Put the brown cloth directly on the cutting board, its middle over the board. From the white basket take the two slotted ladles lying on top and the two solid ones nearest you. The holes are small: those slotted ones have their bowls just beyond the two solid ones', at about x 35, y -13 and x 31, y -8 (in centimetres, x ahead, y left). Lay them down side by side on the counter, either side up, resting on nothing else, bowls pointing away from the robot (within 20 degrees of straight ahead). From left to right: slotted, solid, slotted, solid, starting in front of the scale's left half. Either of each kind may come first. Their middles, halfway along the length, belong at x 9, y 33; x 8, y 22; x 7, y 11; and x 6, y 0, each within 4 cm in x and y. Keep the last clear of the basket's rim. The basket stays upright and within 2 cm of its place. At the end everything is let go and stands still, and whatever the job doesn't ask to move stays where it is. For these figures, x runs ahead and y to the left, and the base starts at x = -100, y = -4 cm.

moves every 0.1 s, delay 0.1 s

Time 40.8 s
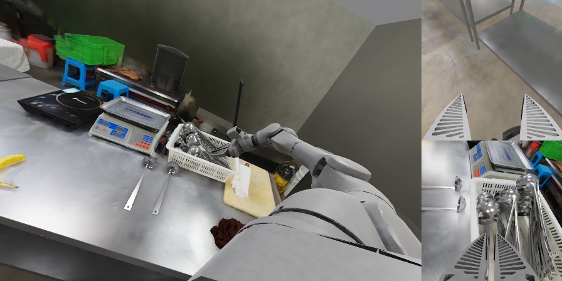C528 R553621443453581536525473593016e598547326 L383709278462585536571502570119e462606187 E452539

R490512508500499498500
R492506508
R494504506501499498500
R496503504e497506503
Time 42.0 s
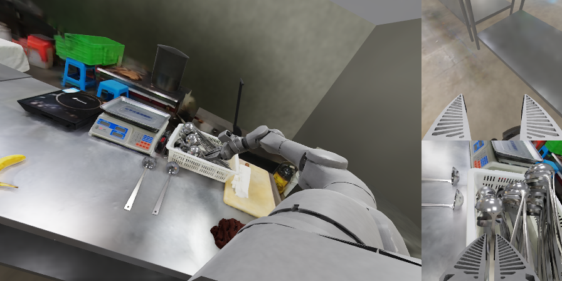C528 R548630446455582535522472593016e593549331 L383709278462585536571502570119e462606187 E452539

R495499505
R496500504
R496500504e496511501
R496500503e496514501
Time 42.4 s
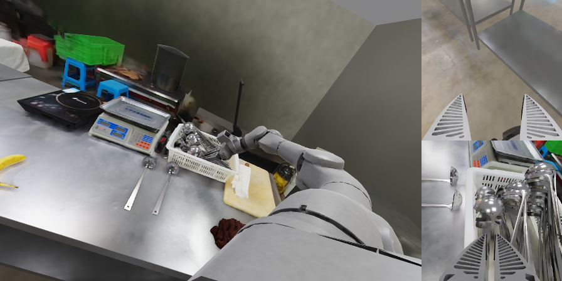C528 R547631447456582536522472593016e592550331 L383709278462585536571502570119e462606187 E452539

R494498504
R496499502
R499500501500500500483
R500500500500500499483e498506500
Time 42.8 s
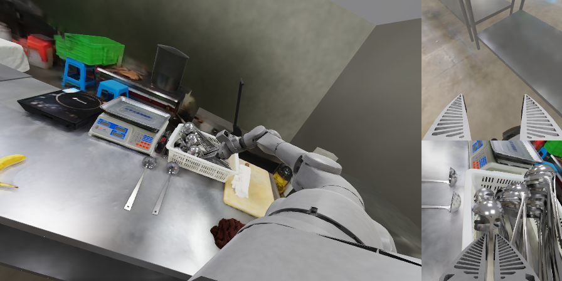C528 R545631448455582536523471593008e591553332 L383709278462585536571502570119e462606187 E452539

R501500500500500499492e498506499
R500501499499501500492
R500501499499500500492
R501498499
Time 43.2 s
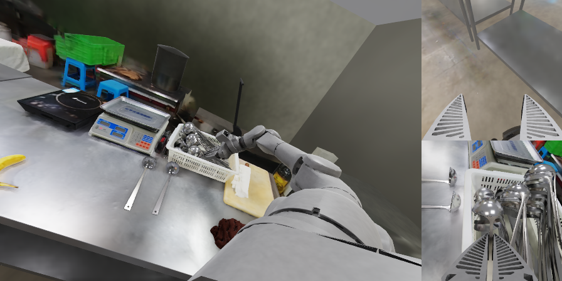C528 R546631448455582536523472593008e591554332 L383709278462585536571502570119e462606187 E452539

R502494499
R503494498
R504496496e500512495
R502497495e500514495
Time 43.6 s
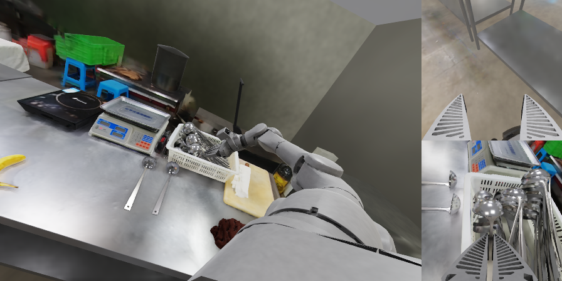C528 R546628448456582535521471593008e591554332 L383709278462585536571502570119e462606187 E452539

R497493497
R497489498
R498490497
R499482496500502499492e502504496
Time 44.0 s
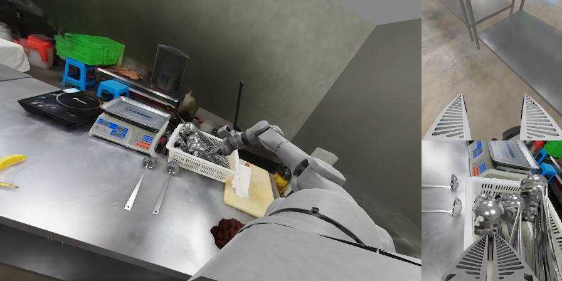C528 R545623447455582536522472593008e591556331 L383709278462585536571502570119e462606187 E452539

R498472496e503503496
R497467495499503501492
R499465495499504500492
R500463496499504499492
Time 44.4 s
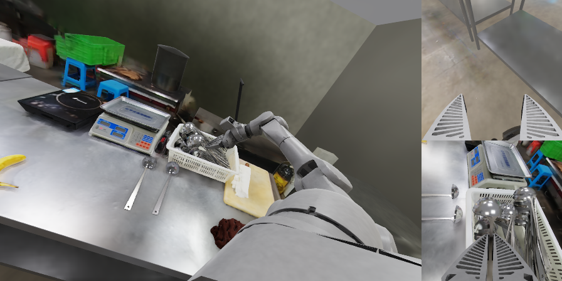C528 R543609446455581538526471592008e592555330 L383709278462585536571502570119e462606187 E452539

R500464496499503499492
R501479499
R501494500
R503500500
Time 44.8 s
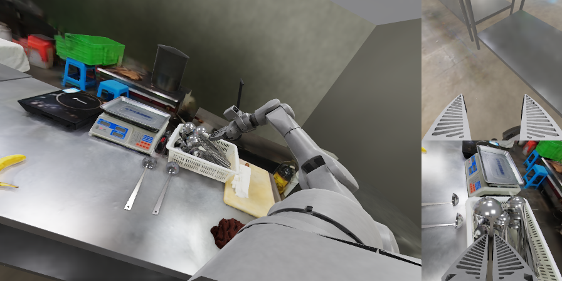C528 R543600445456581538528472592008e592552331 L383709278462585536571502570119e462606187 E452539

R503500500
R502500500
R502500500
hold
hold
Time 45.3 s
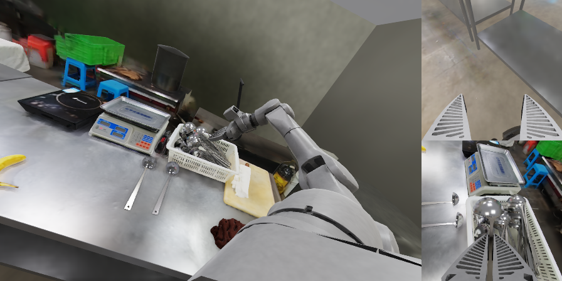C528 R543600445457582538528472592008e592552331 L383709278462585536571502570119e462606187 E452539

hold
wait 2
R479491485497502501492
R457481470495504503492
R443484463492505504492
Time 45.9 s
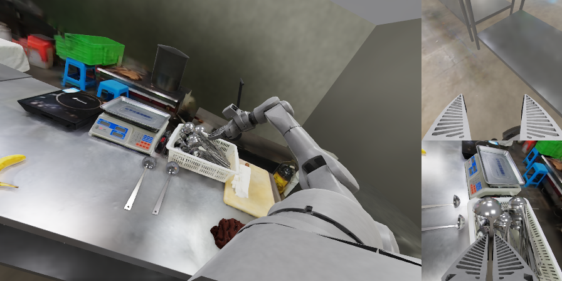C528 R535595440457582537531475592008e592551332 L383709278462585536571502570119e462606187 E452539

R441490464489506505492
R438497470487508506492
R436501476486510507492
R450502486488509506492
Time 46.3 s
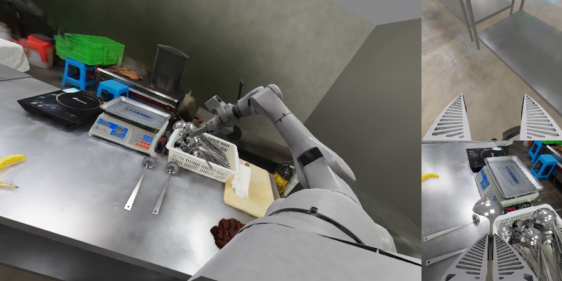C528 R510599424453585524543498590008e588548336 L383709278462585536571502570119e462606187 E452539

R464498497491508505492
R469502500492508505492
R464493502493508507492
R449494503489511510492
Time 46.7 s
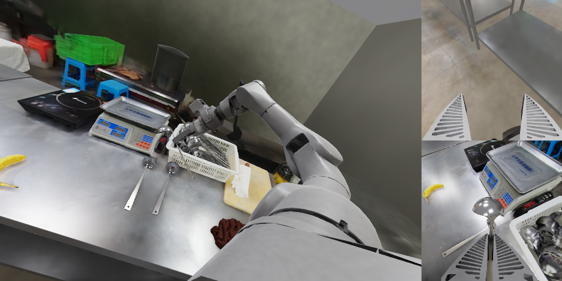C528 R498607419452586515552514584008e580547342 L383709278462585536571502570119e462606187 E452539

R437501502485514513492e448533525
R421510494480515515492e441534523
R418514488479513515492
R430515494480515514492
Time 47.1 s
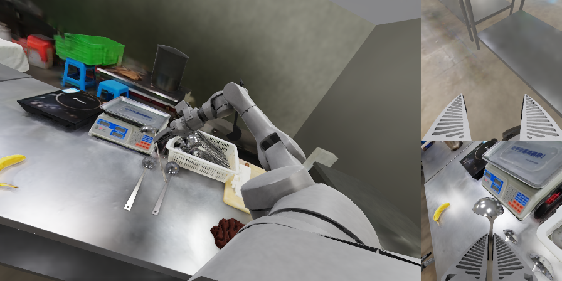C528 R475614416441581506563541565008e563557349 L383709278462585536571502570119e462606187 E452539

R432525489478514513492
R435532486478513511492
R436531487479513511492e465518496
R449537490483511509492e475515494
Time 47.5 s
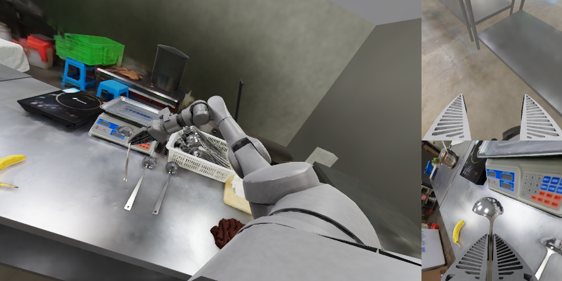C528 R449626409430571494565567536008e545566349 L383709278462585536571502570119e462606187 E452539

R464539500489510506492
R480542501494506504492
R492548499498502501492
R498533502
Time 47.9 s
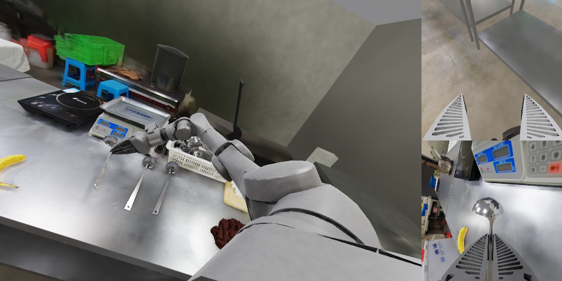C528 R441645408426567493564573523008e537570347 L383709278462585536571502570119e462606187 E452539

R497516502
R498506502
R499504502
R499502502500500500514
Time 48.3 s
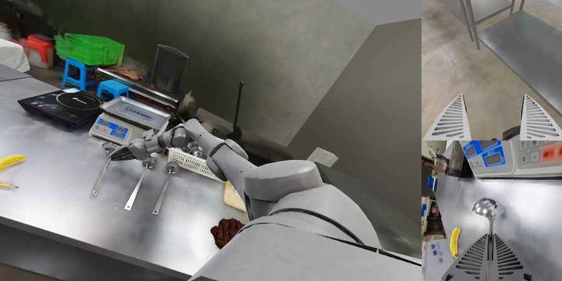C528 R440649408425566493563574523008e534571346 L383709278462585536571502570119e462606187 E452539

hold
R500499502
R501500501500500500493
R501501501500500500491
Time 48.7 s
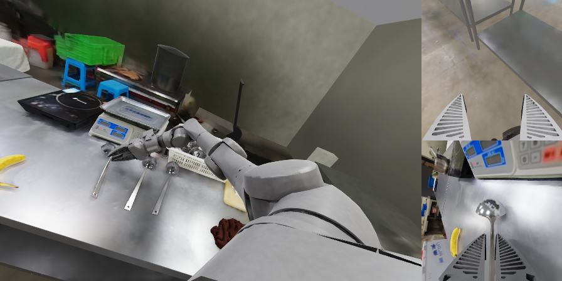C528 R439649408425566493563574523017e533571346 L383709278462585536571502570119e462606187 E452539

R501501501500500500495
hold
hold
hold
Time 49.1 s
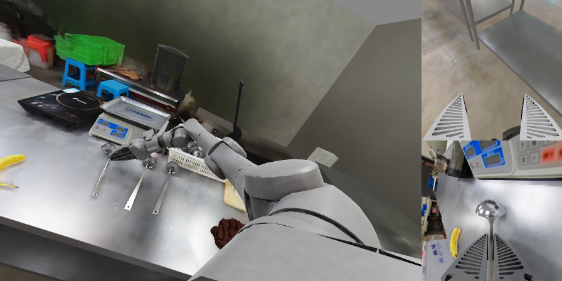C528 R440649408425566493563574523011e533570346 L383709278462585536571502570119e462606187 E452539

R502504500
R504507500
R505509502
R505509502
R505507502e502500500
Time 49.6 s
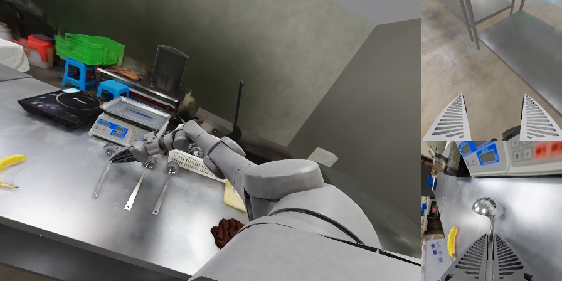C528 R442653408425566493563574523011e532570346 L383709278462585536571502570119e462606187 E452539

R505507502e502501500
R506506505
R505505506
R503504502
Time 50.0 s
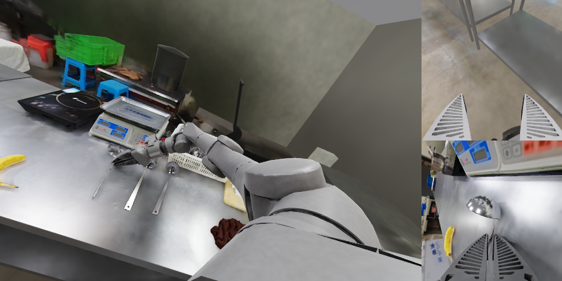C528 R444656409425566493563574523011e532570346 L383709278462585536571502570119e462606187 E452539

hold
R498498501
R499499501
hold
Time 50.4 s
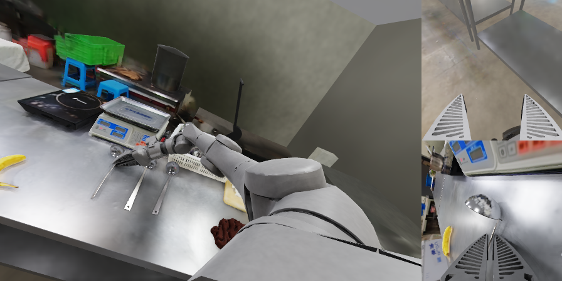C528 R444657409426566493563574523011e531570346 L383709278462585536571502570119e462606187 E452539

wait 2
R503499501501500497500
R507499501501500493500
R511502498501500490500
R512504498500500490500
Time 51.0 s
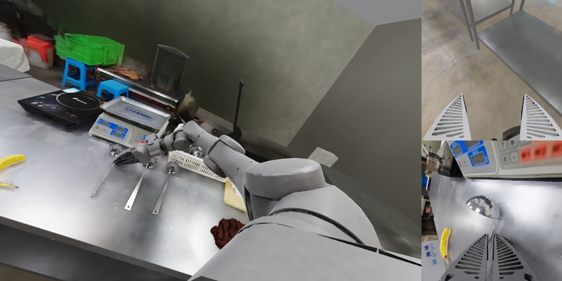C528 R445655411431572495569568524011e534570347 L383709278462585536571502570119e462606187 E452539

R522499497500499490500
R530492498501500490500
R530471486501499494500e552503496
R532461470500499496500
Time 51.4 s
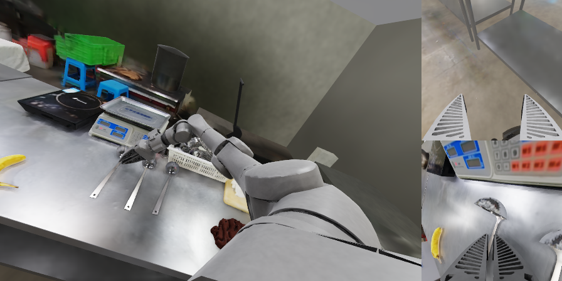C528 R452648409438578495575561525011e545568347 L383709278462585536571502570119e462606187 E452539

R544459475505496496507
R554465483509494494507
R561473502513492493505
R566481516516490492500
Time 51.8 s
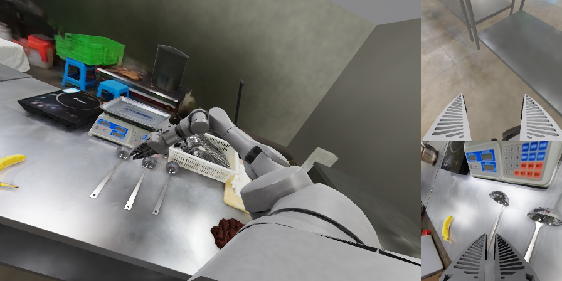C528 R469629404441580501575555537017e567563344 L383709278462585536571502570119e462606187 E452539

R568490525517488492500
R566494528518487493500e529476491
R555498522514490494500e524482489
R546507510509492493500
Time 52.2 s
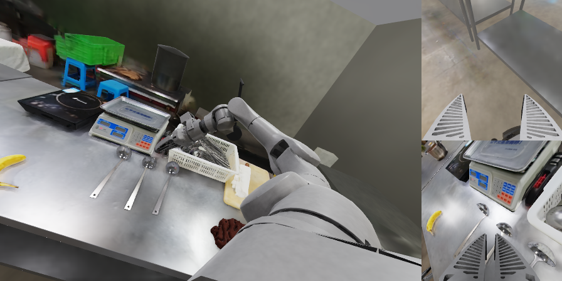C528 R492622418445582513570537560018e579552342 L383709278462585536571502570119e462606187 E452539

R538508509507494494500
R533504512508494495500e511498491
R546506517511492494500e512510486
R557505521514490494500
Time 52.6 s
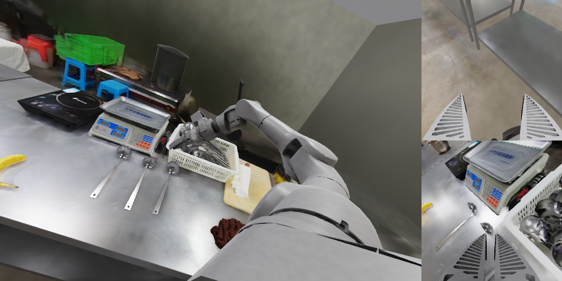C528 R505617428447582522565522573018e586549338 L383709278462585536571502570119e462606187 E452539

R565511520514489492500
R566512520514488492500
R563505524516488493500e513519482
R562501527517488494500e508519485
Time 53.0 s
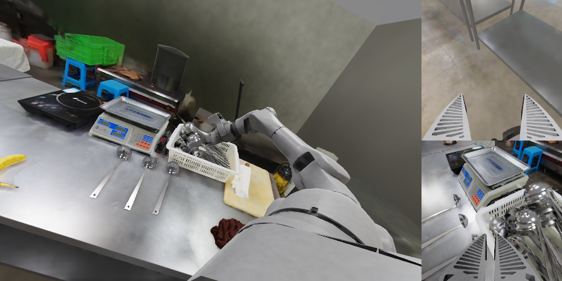C528 R530616441451580534552496585018e591554332 L383709278462585536571502570119e462606187 E452539

R556496529517489496500
R555493532517489496500
R535502525512492497500
R514507521507496498500
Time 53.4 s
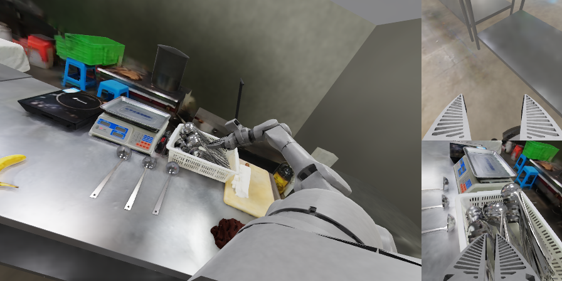C528 R550615452450575543539476589018e591558330 L383709278462585536571502570119e462606187 E452539

R501503518505497499500
R500499519505498500500e483507512
R499495513504499501500e488507508
R496493507
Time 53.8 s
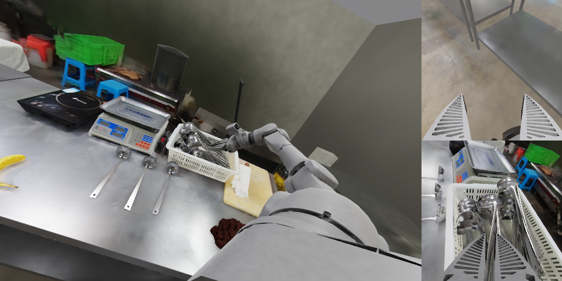C528 R550618458449573545536470589018e587559333 L383709278462585536571502570119e462606187 E452539

R499498501
hold
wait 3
R502511500499503499500
R504522501498506499500
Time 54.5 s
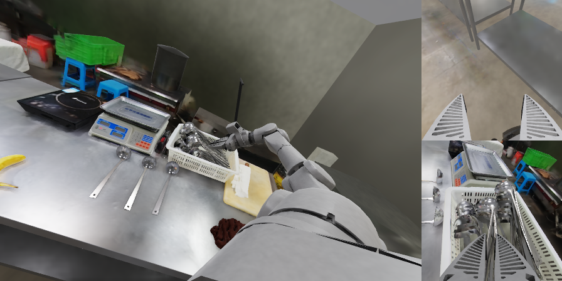C528 R550617459449572546537470588018e587561333 L383709278462585536571502570119e462606187 E452539

R505530499497508500500
R504530499498508500500
R499524500498505500500
R495516502e488512503
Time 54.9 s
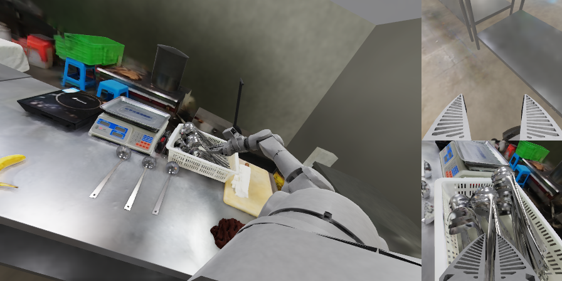C528 R552628458454574549545472585018e587564331 L383709278462585536571502570119e462606187 E452539

R495505505e487510505
R500500500 B500500500
R500500500500500500500
R506503497
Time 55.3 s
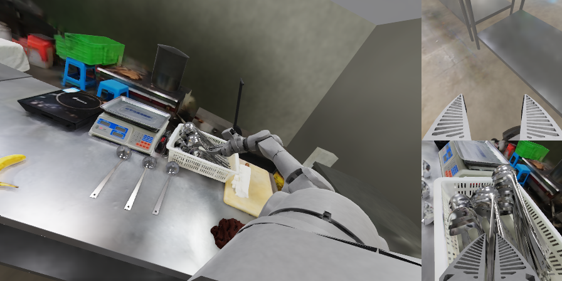C528 R552629458454575548545472585018e588564330 L383709277462585536571502570119e462606187 E452539

R504496499
R502499498
R501501498
hold
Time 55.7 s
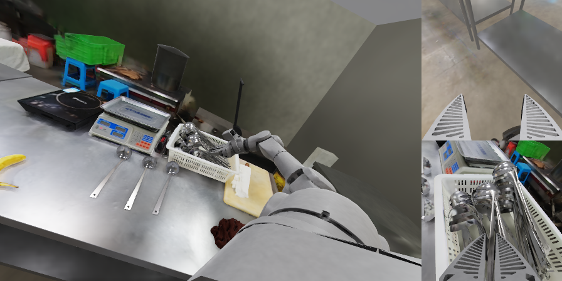C528 R553628458455575549544471585018e588564330 L383709277462585536571502570119e462606187 E452539

Re498504500
Re497504500
R498499501
hold
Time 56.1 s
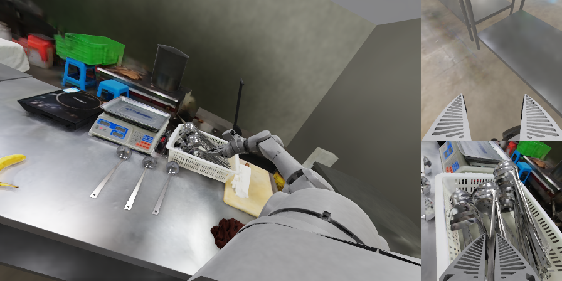C528 R553628458455575549544471585018e588564330 L383709277462585536571502570119e462606187 E452539

hold
hold
hold
hold
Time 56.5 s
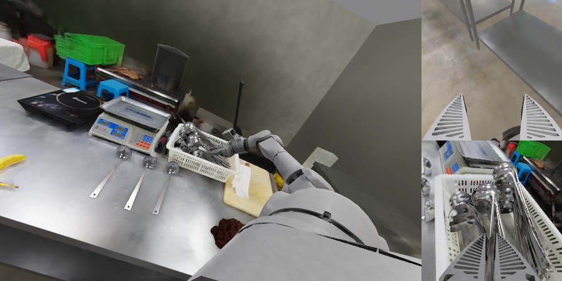C528 R553628458455575549544471585018e588564330 L383709277462585536571502570119e462606187 E452539

hold
R499498499500501499500
R498495498501502497500
R497495497501503496500
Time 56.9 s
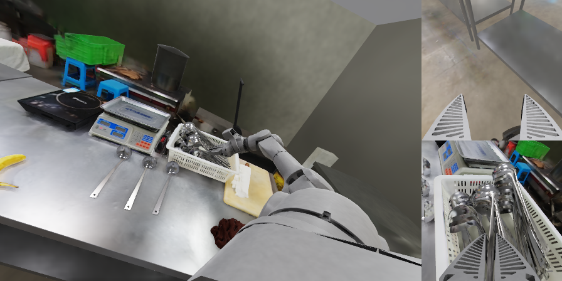C528 R552625459456574550545470584018e589564329 L383709277462585536571502570119e462606187 E452539

R498499494500503496500
R498499495500503496500
R497500497501503495500
R495500499501503495500e500506496
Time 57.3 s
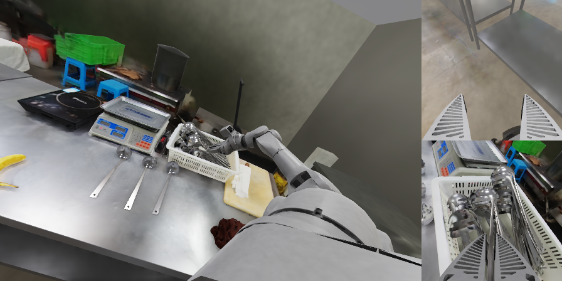C528 R551624458463576553547466581018e591564327 L383709277462585536571502570119e462606187 E452539

R494499499501503495500e498507498
R489494502503505495500
R486494502503507492500
R485495501503507491500
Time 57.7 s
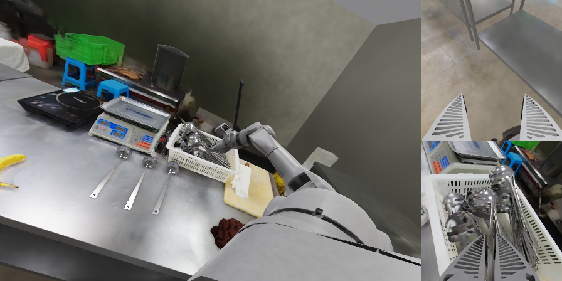C528 R548623457475578558550459577018e590565327 L383709277462585536571502570119e462606187 E452539

R485491503503507492500
R489492502502504496500
R494493502
R497497501
